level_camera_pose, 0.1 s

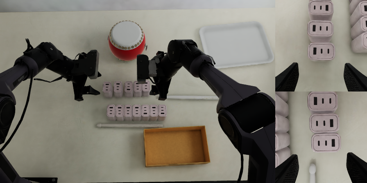R 46 774 346, -31 95 0, -1 0 100, 61. L -148 775 347, 54 84 0, -1 0 -100, 60. Camera 858, -1 93 38, 100 1 0
R511693336469595500499500600061 L463694337554584500499500400060

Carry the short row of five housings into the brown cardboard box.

R511693337468595501500499600062 L463694337554584500499501400062
